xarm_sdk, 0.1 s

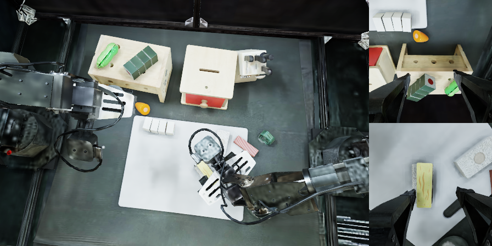R -60 -86 65, 25 21 -94, 70 -72 2, 56. L 69 174 213, 26 -1 -97, 5 100 0, 61. Camera -104 -3 728, 25 2 -97, 8 -100 0
right.set_servo_cartesian([-60.2, -86.3, 65.3, 178.6, -19.1, 44.7])
right.set_gripper_position(774)
left.set_servo_cartesian([69.3, 173.8, 212.6, 179.8, 14.9, 177.1])
left.set_gripper_position(850)

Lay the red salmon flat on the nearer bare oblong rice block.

right.set_servo_cartesian([-36.6, -109.0, 75.4, 179.7, -19.5, 47.2])
right.set_gripper_position(779)
left.set_servo_cartesian([68.3, 173.6, 214.6, 179.9, 14.9, 176.9])
